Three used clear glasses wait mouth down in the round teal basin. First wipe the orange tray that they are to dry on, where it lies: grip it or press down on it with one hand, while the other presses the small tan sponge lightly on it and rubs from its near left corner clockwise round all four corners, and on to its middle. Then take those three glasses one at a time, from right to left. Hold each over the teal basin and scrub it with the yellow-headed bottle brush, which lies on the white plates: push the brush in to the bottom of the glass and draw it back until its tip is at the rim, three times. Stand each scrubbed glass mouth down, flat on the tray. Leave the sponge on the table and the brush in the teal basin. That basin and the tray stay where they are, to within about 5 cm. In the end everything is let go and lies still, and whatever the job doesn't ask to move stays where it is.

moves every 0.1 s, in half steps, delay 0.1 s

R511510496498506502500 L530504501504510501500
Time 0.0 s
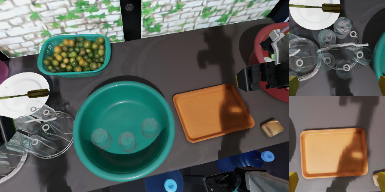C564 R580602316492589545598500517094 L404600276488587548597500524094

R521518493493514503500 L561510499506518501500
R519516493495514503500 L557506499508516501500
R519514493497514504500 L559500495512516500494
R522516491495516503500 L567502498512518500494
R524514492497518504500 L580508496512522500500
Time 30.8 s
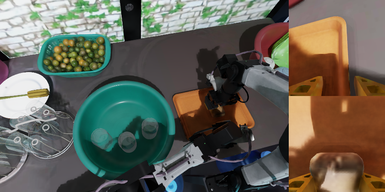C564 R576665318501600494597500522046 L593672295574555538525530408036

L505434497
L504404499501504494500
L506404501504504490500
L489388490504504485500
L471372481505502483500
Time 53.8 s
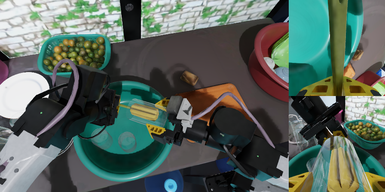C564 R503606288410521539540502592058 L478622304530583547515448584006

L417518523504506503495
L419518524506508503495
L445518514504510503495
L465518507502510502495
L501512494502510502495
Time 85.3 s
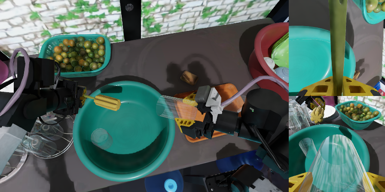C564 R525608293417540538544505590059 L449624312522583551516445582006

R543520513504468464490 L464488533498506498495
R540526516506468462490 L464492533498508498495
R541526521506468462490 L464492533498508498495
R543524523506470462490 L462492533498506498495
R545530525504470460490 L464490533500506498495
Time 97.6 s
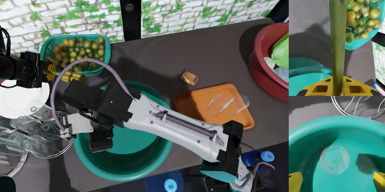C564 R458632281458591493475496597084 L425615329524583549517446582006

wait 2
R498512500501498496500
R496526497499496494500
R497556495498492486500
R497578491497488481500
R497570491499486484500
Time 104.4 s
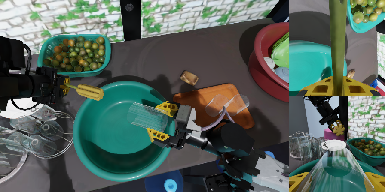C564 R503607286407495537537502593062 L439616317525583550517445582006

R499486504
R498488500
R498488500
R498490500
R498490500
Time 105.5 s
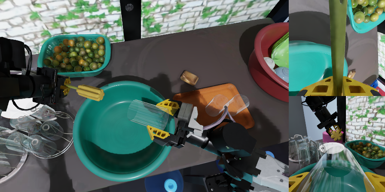C564 R504604287408493539538502592062 L439616317524583550517446582006

hold
L521516493
L543534486
L560544477
L563546474
L542532480496496499495
L537520482496494499495
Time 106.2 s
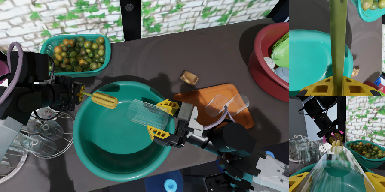C564 R504604287408493539538502592062 L450623314526583550519445581006

L539510484498494500495
L552500476
L557492473498494500495
L561484473498494500495
L563482472498492500495
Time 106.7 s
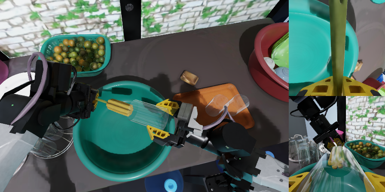C564 R504605287408493539538502592062 L462624309527583549520445581006

L566480470498492502495
L544480481498490500495
L545472483500492500495
L553468482502492500495
L568462478504494501495
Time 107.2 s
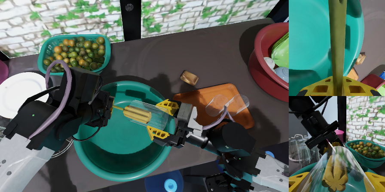C564 R503605287408494538538503592062 L475622302526584548519447583006

L551470486502494500495
L533478497502492500495
L524486502500492500495
L511494510
L497502518
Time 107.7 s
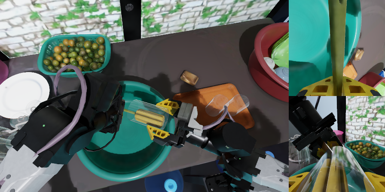C564 R504604287408493539539502592062 L482617298522583551518445582006

L471512528
L450520535
L430532535
L426534531496506501495
L428528531498510502495
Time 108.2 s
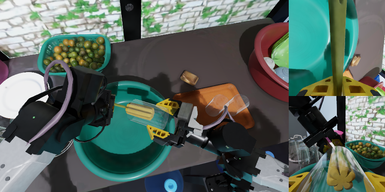C564 R504604287408493539539502592062 L473620304523583551514445583006

L429526529498510500495
L448520522498512500495
L467518515498512500495
L504510503498512500495
L526506492496508499495
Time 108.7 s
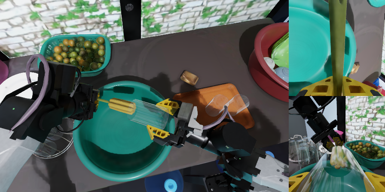C564 R504604287408493539539502592062 L462622308523583552515445582006

L549498482496506499495
L569490472
L574482469
L569472472
L569464476502494500495
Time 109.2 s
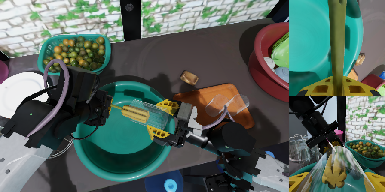C564 R503605287408494539538503592062 L474622303526584548519447582006

L566464478502492500495
L548472489502492500495
L531484499500492500495
L511496510
L495506517
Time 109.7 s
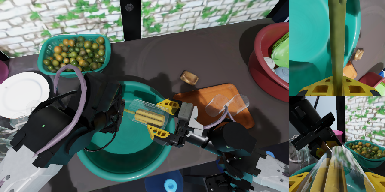C564 R504604288408493539539502592062 L482617298523583551518445582006

L471514528
L450522535
L430534535
L426536533496506501495
L428530531498510502495
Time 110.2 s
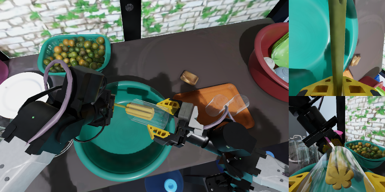C564 R504604288408493539539502592062 L473619304523583551514445582006

L429528529498510502495
L448522522498510500495
L467520515498512500495
L504512501496512499495
L526506492496510499495
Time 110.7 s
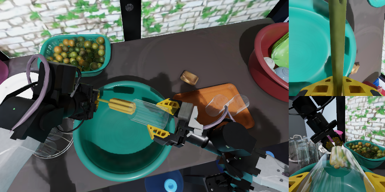C564 R504604288408493539539502592062 L462622308523583552515445582006

L549498482496506499495
L569488472
L574480469
L569470474
L569464476502494500495
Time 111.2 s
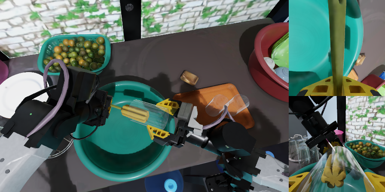C564 R504605287408493538538503592062 L474622303526584548519447582006

L568464478502492500495
L548472489502492500495
L533484499500492500495
L511500510
L498506516
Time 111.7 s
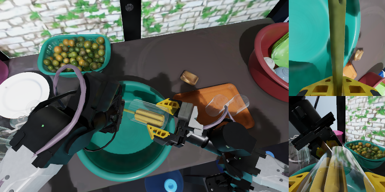C564 R504604288408493539539502592062 L482617298523583551518445582006

L472516526
L450524535
L430534535494504499495
L426532533496508501495
L428528531498510500495
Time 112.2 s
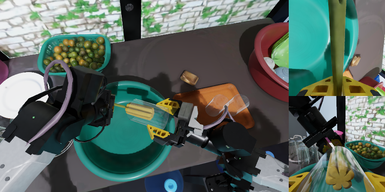C564 R504604288408493539539502592062 L473619304523583551514445583006

L429528529498510500495
R524496500 L429530529498512500495
R549490500498498498490 L430530531498512500495
R563478496 L434532530498512502495
R571484499500492490490 L445536528496512501495
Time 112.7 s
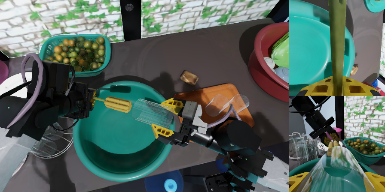C564 R508604289409496540540503591062 L457622310523582553513444582006

R574502504498486477490 L457542526492512501495
R559496501499484480490 L468540521492510501495
R541482496507476479490 L489532519494508501495
R533490495507472471490 L505524519495508503495
R531506507506472464490 L528526500494506509495
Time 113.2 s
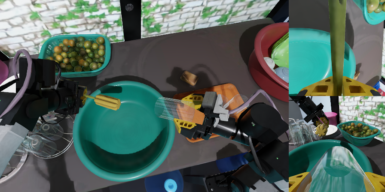C564 R523609293410517540541506591062 L450626313523583551516445582006

R526510512508470461490 L545530487494506515495
R520510513512470463490 L557534471495504521495
R516506515515470468490 L553536462494498523495
R516502517517472472490 L545528461496494524495
R515506521515474472490 L540522462498492524495
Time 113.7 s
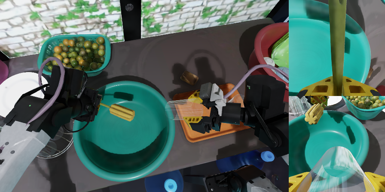C564 R530616297415546526532506595062 L462632307518587547527450582006

R517512523513476472490 L536528463498490524495
R520516525511480469490 L532538463498490524495
R524520530511482469490 L528550466499490522495
R526524530507482467490 L523556471499490520495
R531534535504482462490 L515568482499490516495
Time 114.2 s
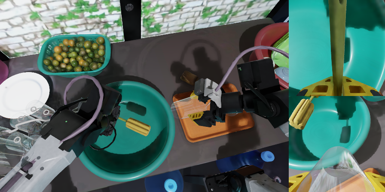C564 R535621300425565515522502598062 L473638299507589546534454582006

R536540538503482458490 L508580489498492514495
R544548543501482456490 L497578495496492512495
R548554544499482453490 L490572496494494511495
R552562543499482455490 L490566500494494509495
R555568539498484459490 L492568501494496509495
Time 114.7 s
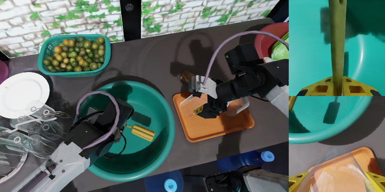C564 R543632308449586504511502599062 L476649297503587549533453582006

R548558530497486467490 L492564499493498509495
R543562525498488473490 L490572496493498509495
R539566522499490482490 L492578497493498507495
R536570516496492485490 L491584494493498509495
R528562500492494489490 L489568492491498509495
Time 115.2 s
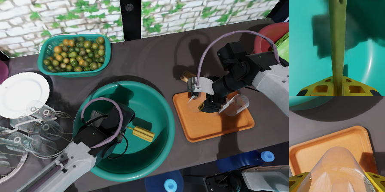C564 R551643316464593504506498600062 L476660297502587549533453582006

R518564487489494492490 L491554494493498509495
R510560485492496497490 L494544499495498507495
R509562483490498498490 L492546497495498507495
R507558479488498498490 L491546494493498507495
R507552479488498498490 L491542494493498507495
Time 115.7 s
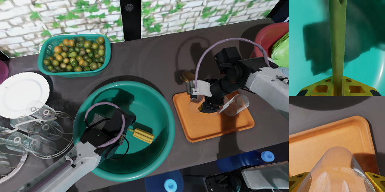C564 R553651317467594504505498600062 L476665297502587548533454582006

R507544479490498500490 L492538497493498507495
R505542479490498500490 L490536496493498507495
R505540479490498500490 L490536496493498507495
R505542479488498500490 L490536496495498507495
R505540479488498500490 L490538496495498507495
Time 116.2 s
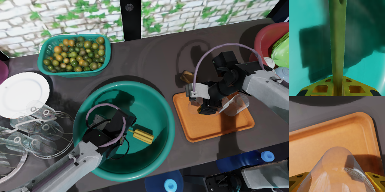C564 R553655317468595503504498600062 L476667297502588548533454582006

R505534481490498500490 L491534494493498507495
R505528479490498500490 L491530494493498507495
R505524479490498500490 L491526494493500507495
R505524479490498500490 L491526494493500507495
R505524479490500500490 L491526494493498507495
